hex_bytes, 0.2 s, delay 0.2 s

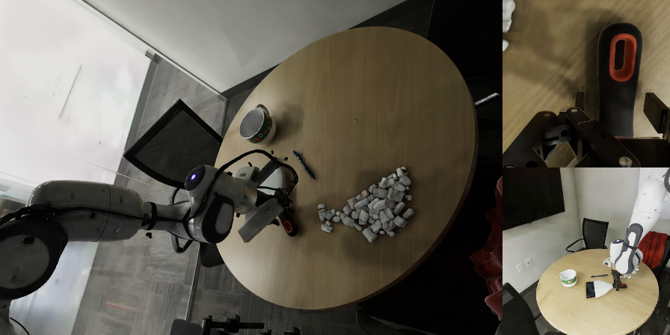R -550 740 343, 0 100 0, -90 0 -44, 61. Camera 757, -59 64 48, 73 68 0

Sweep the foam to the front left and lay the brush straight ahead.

7FC7FE8048008008004BF
